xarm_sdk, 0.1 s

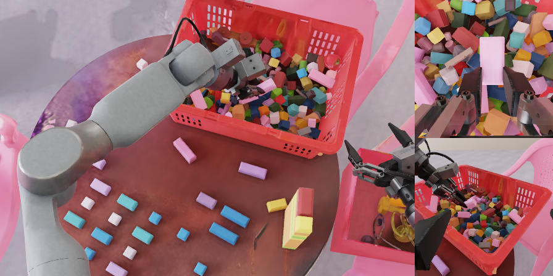R 419 -321 326, 93 28 -25, 29 -96 -1, 98. L 634 -153 141, 17 -61 -77, -97 -26 0, 23. Camera 74 34 1223, 38 -4 -93, -9 -100 0
right.set_servo_cartesian([418.9, -320.5, 326.1, -178.1, -75.6, 14.8])
right.set_gripper_position(850)
left.set_servo_cartesian([633.8, -153.5, 141.2, -179.7, -39.4, -75.0])
left.set_gripper_position(195)

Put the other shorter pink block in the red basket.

left.set_servo_cartesian([637.0, -172.4, 103.2, -179.5, -39.8, -73.9])
left.set_gripper_position(0)
